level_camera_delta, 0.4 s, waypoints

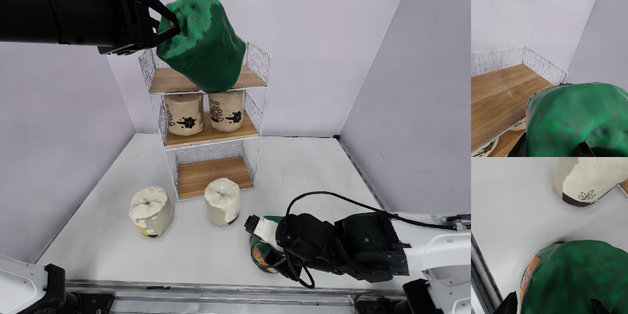R 93 477 210, -42 80 43, 47 -22 86, 55. L -105 41 352, 62 17 77, 78 -26 -57, 37. Camera 590, 1 66 76, 100 -2 0

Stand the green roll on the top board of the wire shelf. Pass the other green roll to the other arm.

R534444479496500501501 L500494501502499497496
